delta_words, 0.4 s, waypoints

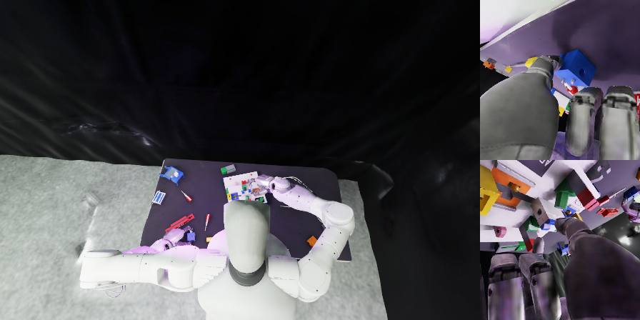R 103 1210 559, -49 87 -9, 22 2 -98, 29, tips -40 -76 199, -36 -111 197, -18 -75 99, 1 -78 91, 19 -87 80. L -245 1301 303, 50 86 8, -16 0 99, 38, tips -45 73 198, -45 122 199, -17 75 101, 3 76 93, 21 82 84. Camera 1324, 2 85 53, 100 -2 0

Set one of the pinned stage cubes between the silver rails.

R right 1 open 3t500500500i500500500 L up 12 tipaway 0 close 5
